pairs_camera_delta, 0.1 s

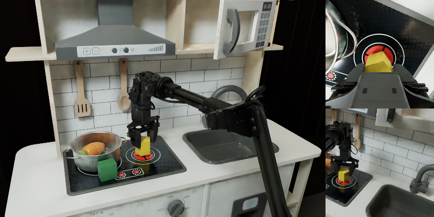R -47 80 702, -2 93 36, 73 -23 64, 38. Camera 391, 3 -92 -38

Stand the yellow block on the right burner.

position x=-1 y=+6 z=+3 rotation rx=+0.5 ry=+0.5 rz=+0.2 grip=-12
